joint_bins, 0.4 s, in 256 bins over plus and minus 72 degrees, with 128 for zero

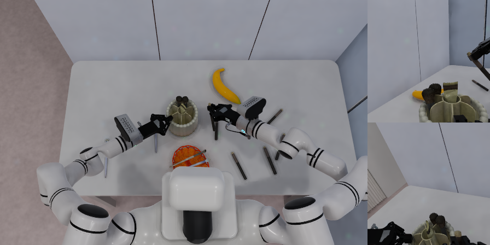R joints 25 74 -139 -100 47 7 32, 420 -84 196, 59 64 -49, 59 -76 -29, 10. L joints -28 -92 155 50 157 -46 -208, 411 65 126, 53 -81 -25, -84 -54 0, 0. Camera -35 30 1269, 35 -1 -94, -3 -100 0

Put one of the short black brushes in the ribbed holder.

114 161 130 143 94 94 94 0 128 128 128 128 128 128 128 0
